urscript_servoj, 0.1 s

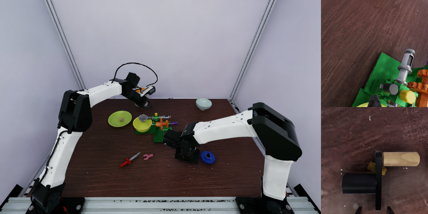R joints 63 109 68 -49 16 79, 198 -130 27, 24 -13 -96, -31 -95 5, 26. L joints -27 136 124 -45 33 16, 477 58 137, 16 -69 -71, -82 -49 29, 0. Camera -171 6 665, 77 -1 -63, 0 -100 1
servoj([1.0950, 1.9065, 1.1920, -0.8493, 0.2851, 1.3855]) # right
rq_move(185) # right
servoj([-0.4747, 2.3790, 2.1664, -0.7868, 0.5764, 0.2848]) # left
rq_move(255) # left

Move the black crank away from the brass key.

servoj([1.0737, 1.9204, 1.1549, -0.7903, 0.2928, 1.3574]) # right
servoj([-0.4795, 2.3778, 2.1622, -0.7840, 0.5749, 0.2826]) # left
